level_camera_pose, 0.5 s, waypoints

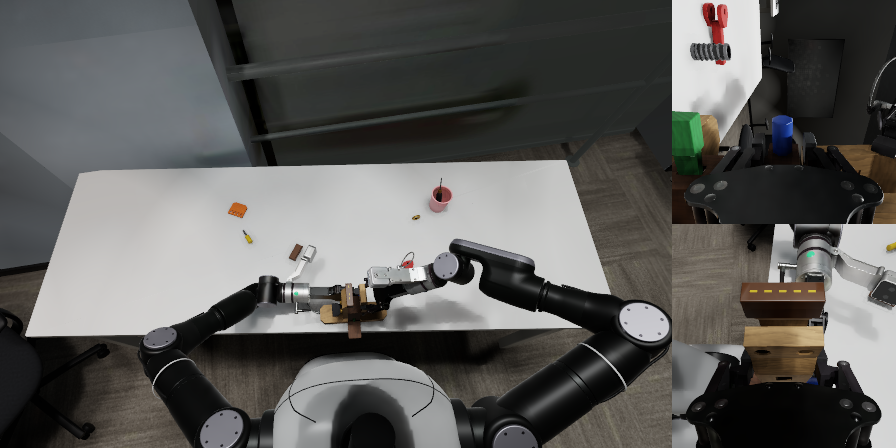R 55 960 248, -74 67 -6, -7 1 100, 48. L 36 1049 280, 100 0 -1, 0 -100 0, 31. Camera 1159, -2 90 43, 100 2 0
R514740312426567494493501600048 L509762320600500499500400500031

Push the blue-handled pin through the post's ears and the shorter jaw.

R516740313419558494493501600005 L503763320600502499502400501032
